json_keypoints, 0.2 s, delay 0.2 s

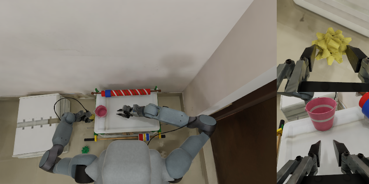R 367 118 381, 10 82 -56, 99 -16 -5, 25. L 393 389 87, 22 -40 -89, -88 -48 0, 52. Camera 65 -25 1568, 37 -1 -93, 0 -100 2
{"right": {"points": [355.0, 19.3, 448.3, 345.0, 121.7, 382.5, 389.8, 114.6, 380.3]}, "left": {"points": [366.2, 437.3, 194.0, 361.1, 372.0, 87.2, 424.5, 406.4, 87.5]}}

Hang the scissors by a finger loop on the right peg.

{"right": {"points": [336.8, -28.2, 446.6, 335.5, 73.0, 378.5, 377.5, 61.6, 374.8]}, "left": {"points": [375.4, 435.3, 247.6, 374.0, 374.8, 139.5, 429.5, 401.7, 141.4]}}
